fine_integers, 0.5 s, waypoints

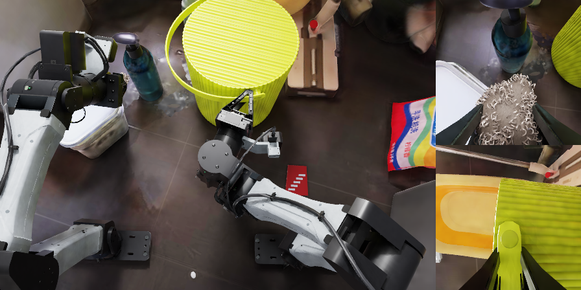R 293 -95 252, 92 -38 1, -2 -8 -100, 21. L 334 203 224, 57 -9 -82, -14 -99 2, 46. Camera -13 -40 835, 33 1 -94, 2 -100 0
29272,-9513,25167,-10623,14632,-15521,2085,33432,20276,22373,29325,-2031,9315,4630

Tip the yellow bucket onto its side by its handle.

29218,-9579,25137,-10524,14714,-15423,0,33236,31141,21076,29395,3424,12975,3935
